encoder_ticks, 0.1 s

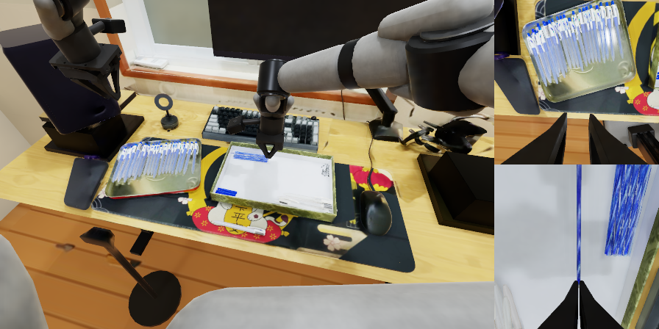R joints -81 -1 -94 -52 42 45 -49, 549 -5 66, -1 1 -100, 98 -18 -1, 1. L joints -73 57 -45 -83 78 86 -5, 521 330 274, 21 -4 -98, -24 -97 -1, 18. Torso joints 538. Base. Camera 66 61 530, 69 -1 -72, -2 -100 -1
1122,2034,979,1456,2528,2558,1492,1,1221,2696,1538,1109,2940,3032,1993,18,538,0,0,2048

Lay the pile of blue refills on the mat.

1113,2045,977,1432,2541,2566,1502,0,1221,2696,1538,1109,2940,3032,1993,19,538,0,0,2048
